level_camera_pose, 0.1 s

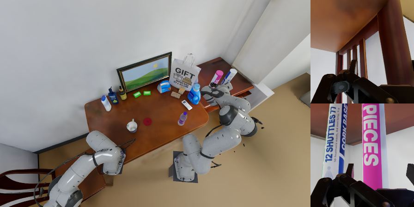R 631 991 840, 25 53 81, -95 0 30, 88. L -844 1478 -190, -65 61 46, -51 9 -85, 89. Camera 1244, 2 85 52, 100 -2 0
R658748460525553581405500530088 L289869203435561546449509415089

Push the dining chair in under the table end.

R658748460525553581405500530089 L286874205434562543449507414089
